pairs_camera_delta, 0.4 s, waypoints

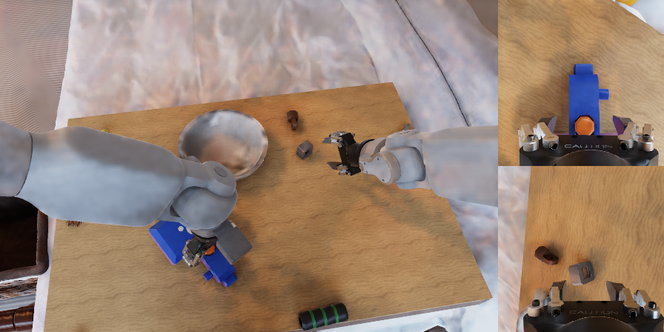R 192 -34 970, -30 -8 95, 27 95 16, 54. L -79 183 847, -5 48 88, -76 55 -34, 75. Camera 977, 0 -53 -85

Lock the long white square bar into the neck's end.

R: position x=+106 y=-26 z=+35 rotation rx=-1.1 ry=+12.4 rz=-25.8 grip=-1 | L: position x=+1 y=+1 z=+0 rotation rx=-0.2 ry=+0.1 rz=-0.2 grip=+1
